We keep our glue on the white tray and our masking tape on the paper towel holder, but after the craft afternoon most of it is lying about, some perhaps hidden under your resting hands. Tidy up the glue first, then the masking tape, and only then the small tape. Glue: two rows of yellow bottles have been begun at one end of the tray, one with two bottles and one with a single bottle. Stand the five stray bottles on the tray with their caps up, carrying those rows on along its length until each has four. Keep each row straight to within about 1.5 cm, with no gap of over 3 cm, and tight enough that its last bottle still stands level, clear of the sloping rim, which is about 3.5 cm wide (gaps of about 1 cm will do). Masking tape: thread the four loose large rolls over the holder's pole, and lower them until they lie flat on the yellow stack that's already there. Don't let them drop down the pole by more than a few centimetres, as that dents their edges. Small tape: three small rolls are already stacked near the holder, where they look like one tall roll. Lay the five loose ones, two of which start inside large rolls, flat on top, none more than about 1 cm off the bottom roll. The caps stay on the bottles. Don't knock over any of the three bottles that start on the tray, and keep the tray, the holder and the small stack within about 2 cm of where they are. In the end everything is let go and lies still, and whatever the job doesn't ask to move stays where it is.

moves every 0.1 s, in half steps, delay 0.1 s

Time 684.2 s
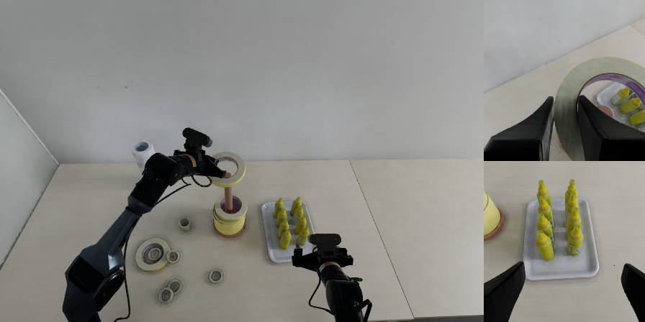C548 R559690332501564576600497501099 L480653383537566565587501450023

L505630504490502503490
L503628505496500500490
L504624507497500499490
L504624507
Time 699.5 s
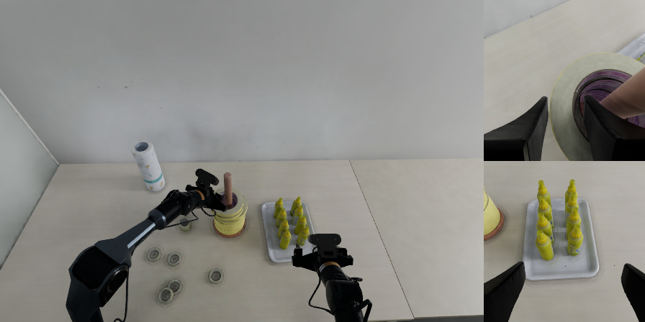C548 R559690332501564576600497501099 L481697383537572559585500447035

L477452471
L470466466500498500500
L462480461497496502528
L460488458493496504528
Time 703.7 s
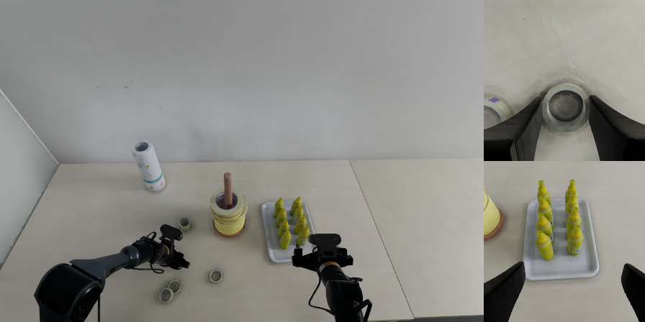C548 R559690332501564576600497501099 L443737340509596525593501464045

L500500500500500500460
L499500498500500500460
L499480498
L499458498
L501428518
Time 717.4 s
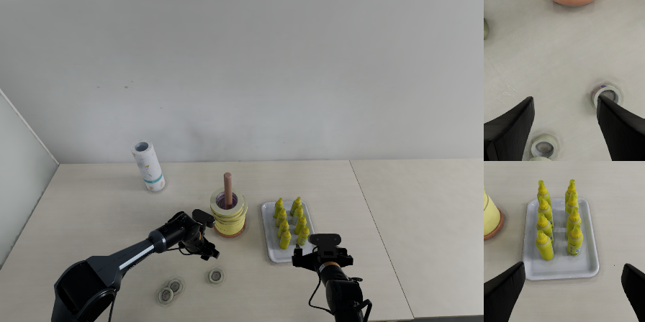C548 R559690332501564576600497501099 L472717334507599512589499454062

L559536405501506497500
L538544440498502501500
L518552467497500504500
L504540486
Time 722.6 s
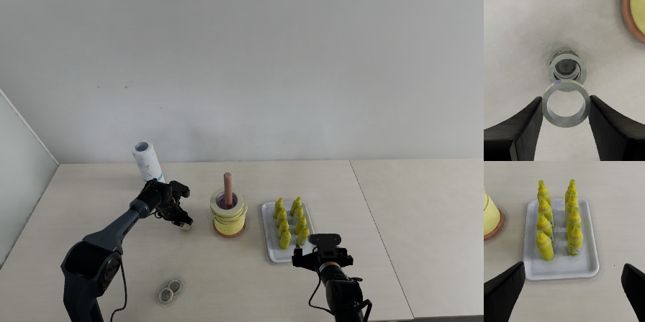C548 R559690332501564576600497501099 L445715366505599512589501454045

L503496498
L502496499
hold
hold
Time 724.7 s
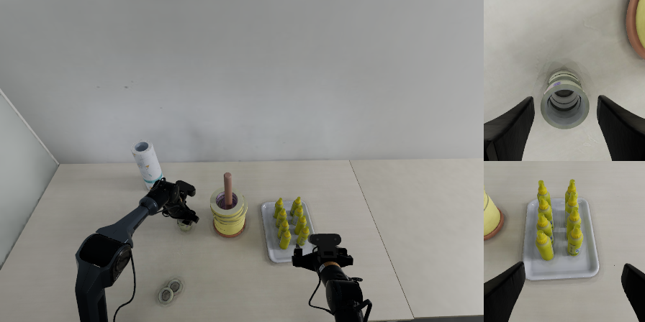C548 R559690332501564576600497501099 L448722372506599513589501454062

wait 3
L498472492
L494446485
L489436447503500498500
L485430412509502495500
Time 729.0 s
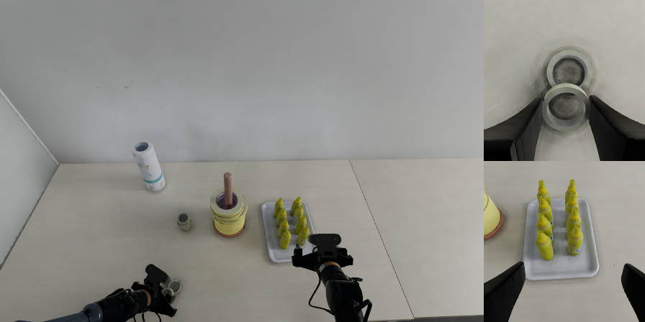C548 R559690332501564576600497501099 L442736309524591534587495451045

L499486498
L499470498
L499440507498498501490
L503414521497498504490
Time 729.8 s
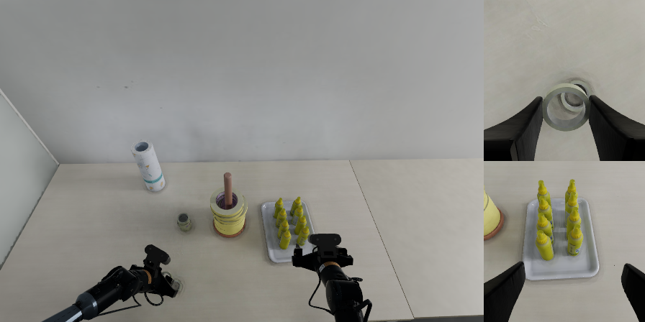C548 R559690332501564576600497501099 L443718323517594530590498456045

L503446629482492512490
L502450627482494512490
L503458620483494510490
L504464614483496507490
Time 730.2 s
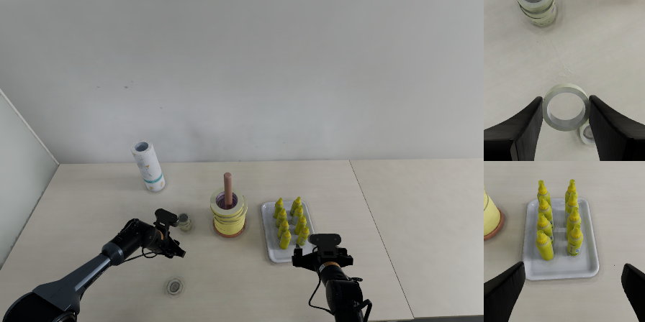C548 R559690332501564576600497501099 L444711345509597522592501460045

L504476601485496506490
L505486591487498505490
L509502569489498504490
L512514555490500503490
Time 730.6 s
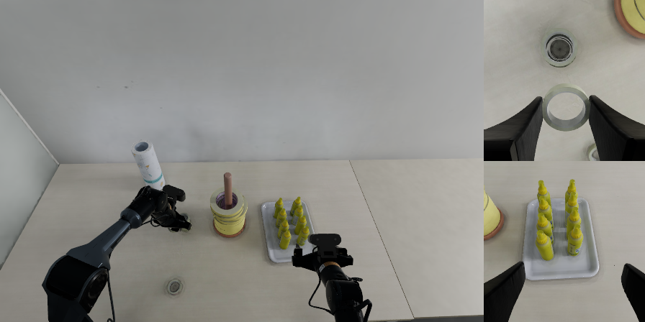C548 R559690332501564576600497501099 L445710362505599515593501463045

L508510530
L503500514
L501490502
L501486502
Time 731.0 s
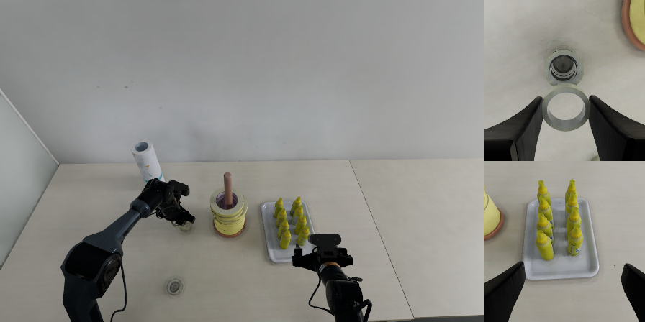C548 R559690332501564576600497501099 L445713366504599512593501463045

L501486502
L501484502
L500488500
L501492497
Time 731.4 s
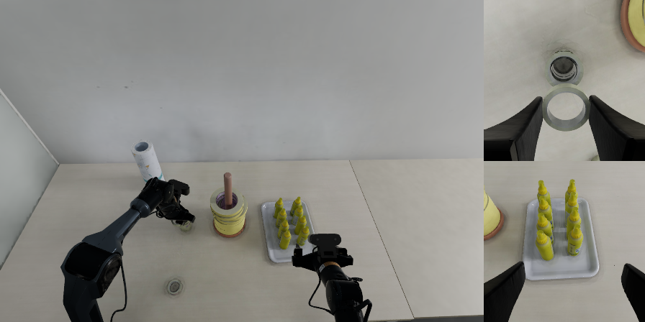C548 R559690332501564576600497501099 L446712366504599512593501462045

L502494499
L502494499
L500496500
L500496500
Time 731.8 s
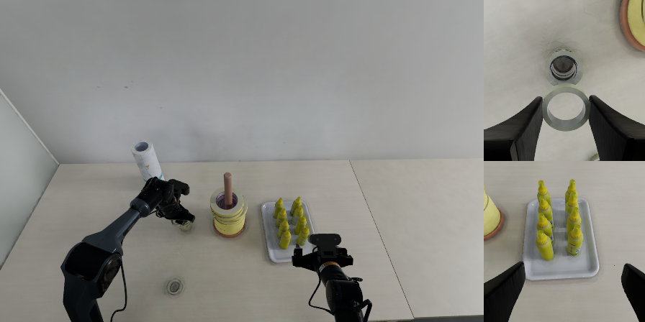C548 R559690332501564576600497501099 L446712366504599512593501462045

hold
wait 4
L508514518500496500490
L516524537500492500490
L517534543500490500490
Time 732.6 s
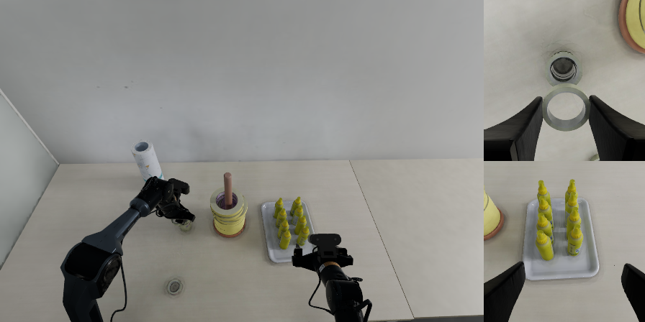C548 R559690332501564576600497501099 L446712368505599513593501463045

L517542539499490498490
L512540525498494501490
L510534517
L507522512
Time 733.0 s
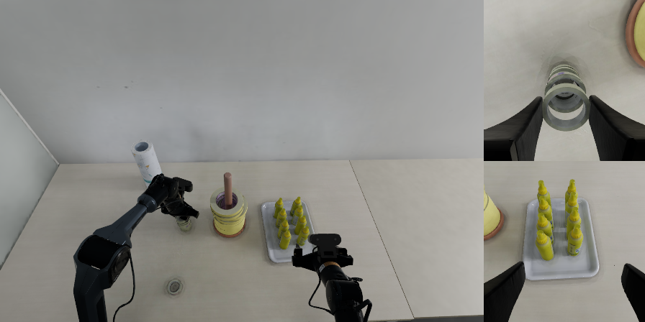C548 R559690332501564576600497501099 L448717372504599511594500466045

L506514510
L505510509
L504510507
L504510507500498500519
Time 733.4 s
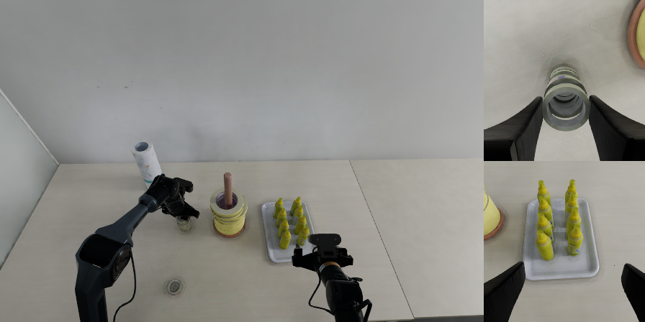C548 R559690332501564576600497501099 L448718372504599511594500466045

L504510507500498500519
L504508507500498500516
L502506503
hold
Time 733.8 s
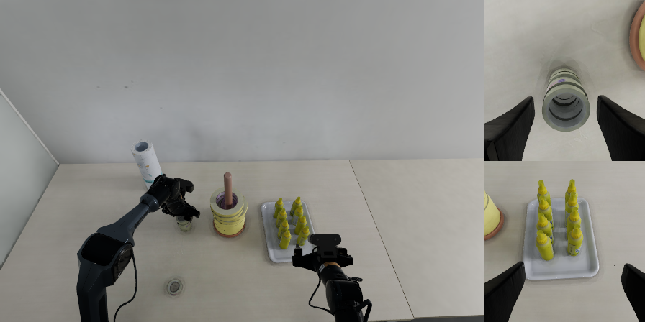C548 R559690332501564576600497501099 L448719373504599511595500467062

hold
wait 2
L499476494
L496452489
L493444458504504500500
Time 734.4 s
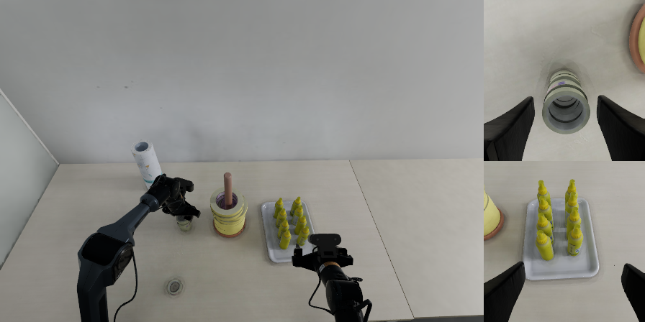C548 R559690332501564576600497501099 L448718374504599512595500468062

L490444428508508498500
L492466399511512499500
L494488391512516498500
L496504383514518497500
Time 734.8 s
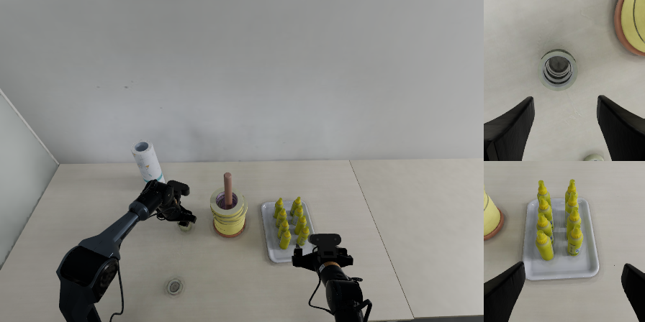C548 R559690332501564576600497501099 L447711360506598516593500464062

L496512378514520497500
L498518373514524497500
L498524368513524495500
L497532367513526495500
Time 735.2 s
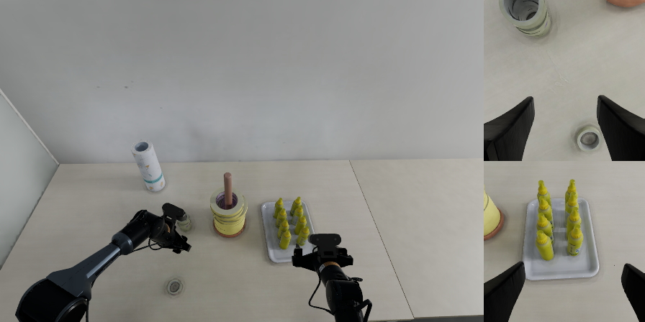C548 R559690332501564576600497501099 L447713338511597522589500454062

L495538368512526493500
L493544385509524495500
L493550401505520497500
L493552435498514501500
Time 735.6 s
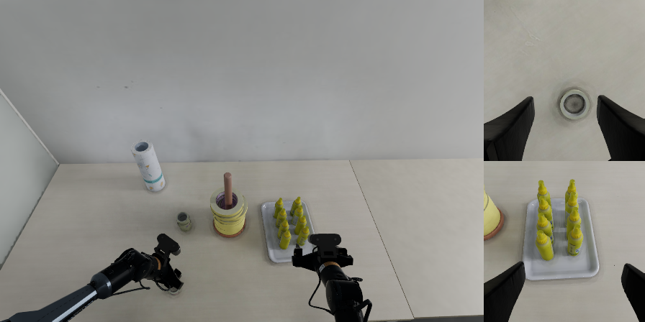C548 R559690332501564576600497501099 L446720318517595525582501442062

L494554460493508504500
L495536482495504503500
L497522490
L498510492
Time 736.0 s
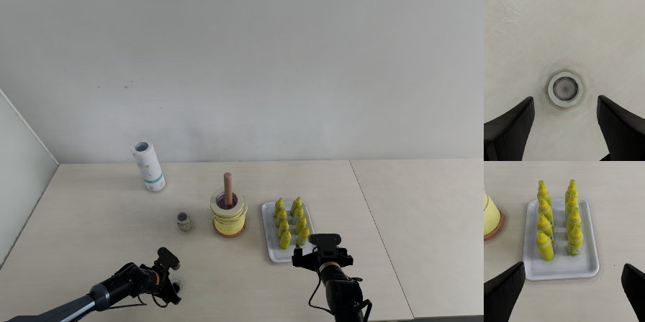C548 R559690332501564576600497501099 L445725314516596523580501440062

L498508492
L496508493
L496508493
L496506493
L497504495
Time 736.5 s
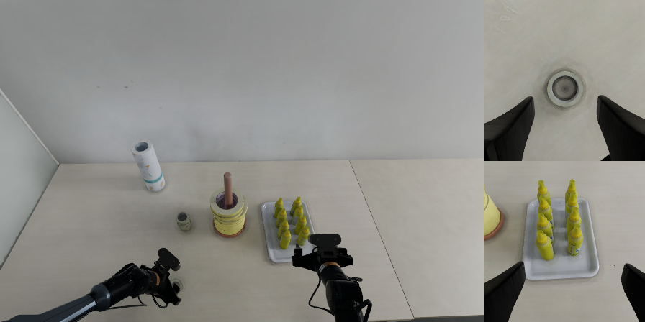C548 R559690332501564576600497501099 L445726314516596522580500440062

hold
hold
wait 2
L507518508
L513536516
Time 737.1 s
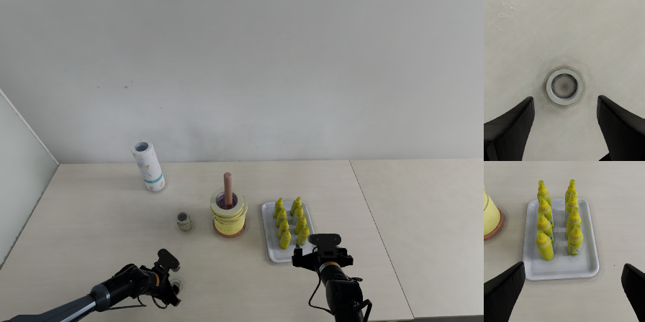C548 R559690332501564576600497501099 L445727313516596521580500440062

L515548519
L513548516
L509540511
L506532506
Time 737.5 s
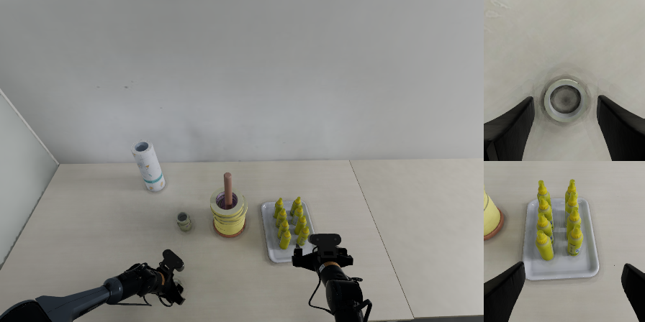C548 R559690332501564576600497501099 L447735316516597521580500440062

L504520503
L503510501
hold
hold
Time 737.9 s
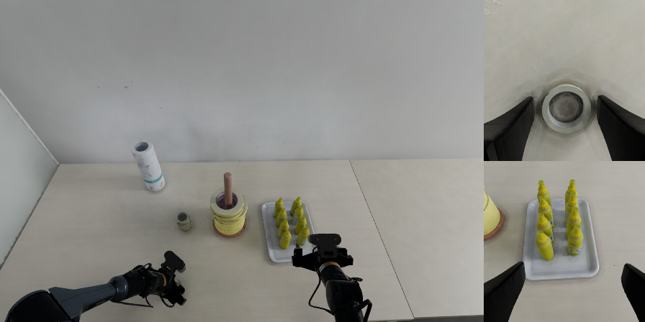C548 R559690332501564576600497501099 L447737316516596522580500440062

L502500499502500499460
L502500499501500502460
L500500500500500500460
L500500500500500500460
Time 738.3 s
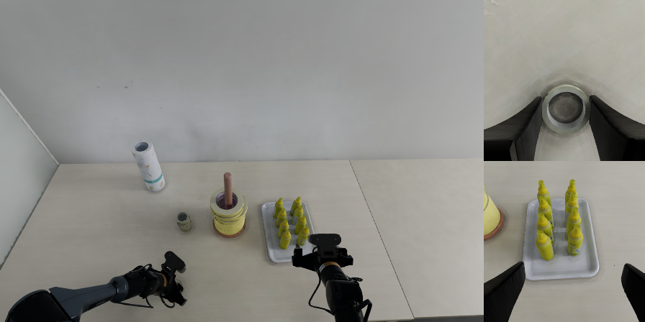C548 R559690332501564576600497501099 L448737316516596522580500440045

L498500501501500502460
L498500501500500500460
L498478501
L497456499
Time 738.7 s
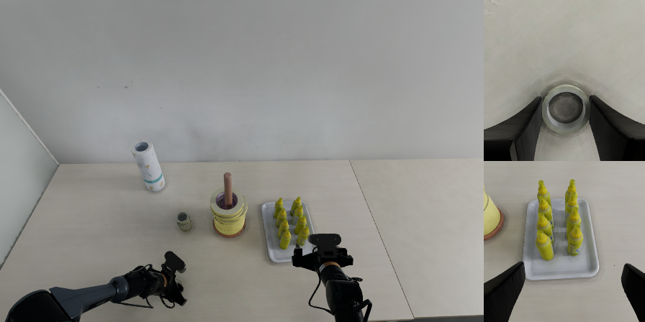C548 R559690332501564576600497501099 L447737316516596522580500440045

L497422520501498502490
L496398541
L490394581504492503490
L485398609504492503490
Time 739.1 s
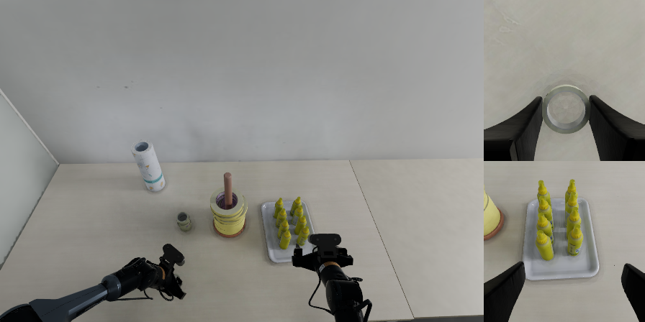C548 R559690332501564576600497501099 L447724322515596523581501441045

L482410627504492503490
L478420634501494502490
L482434632500494500490
L483440629499494498490
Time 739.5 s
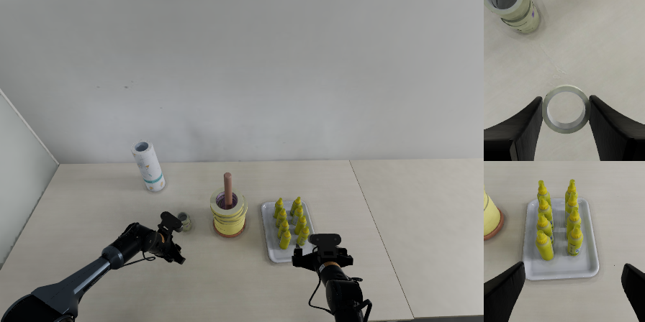C548 R559690332501564576600497501099 L445711344513596526584504445045

L488458614498496497490
L493472602
L503496576495498498490
L511512556493500499490
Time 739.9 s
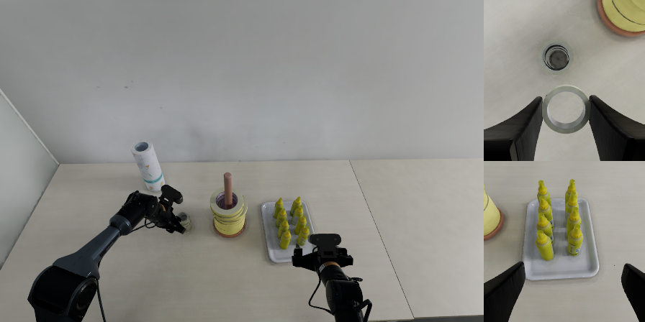C548 R559690332501564576600497501099 L444707363513596526585503447045

L509510529
L504502511
L501494502
L501490502
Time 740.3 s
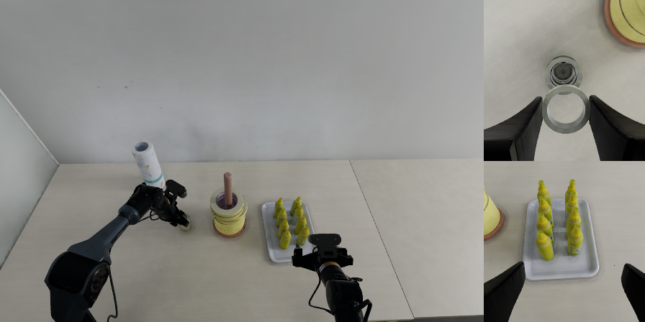C548 R559690332501564576600497501099 L445710366513596523584502447045

L501490502
L501490502
L500492500
L498494501
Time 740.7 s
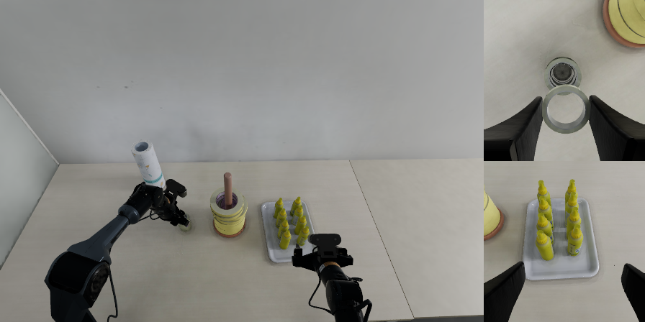C548 R559690332501564576600497501099 L445709366513596523584501447045

L498496501
hold
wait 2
L510512517
L521524534502500499490
